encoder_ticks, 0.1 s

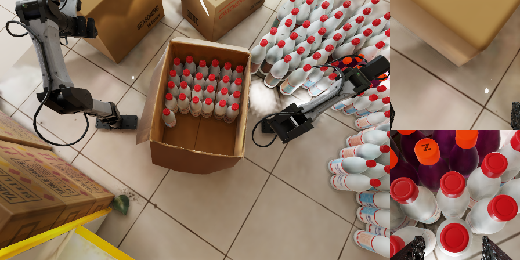R joints -56 49 51 -50 0 -1, 139 -610 202, 36 -55 -75, -83 -56 1, 46. L joints 13 77 98 -85 5 11, 271 452 304, 45 2 -89, 2 -100 -1, 94. Camera -264 9 979, 24 1 -97, 3 -100 0
1409,2602,2624,1477,2052,2037,46,2197,2926,3167,1083,2106,2171,94

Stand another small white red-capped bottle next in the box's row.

1407,2613,2620,1478,2053,2041,47,2197,2926,3167,1083,2106,2171,94
